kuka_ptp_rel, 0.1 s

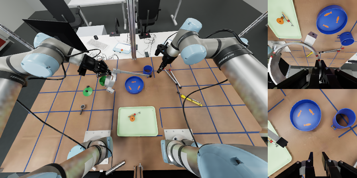R joints 88 -81 86 -94 -76 -58, 560 -204 309, -1 22 -98, 82 -56 -13, 22. L joints -79 -89 -91 -103 48 -75, 492 149 401, -2 -69 -73, 100 0 -3, 6. Camera 182 -19 813, 41 4 -91, -2 -100 -5

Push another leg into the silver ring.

R: PTP_REL {A1 -1.53, A2 1.93, A3 0.02, A4 -1.79, A5 -0.81, A6 1.75}
R: GRIP(21.6)
L: PTP_REL {A1 0.51, A2 0.15, A3 -0.54, A4 -0.58, A5 0.39, A6 -6.50}
L: GRIP(0.0)
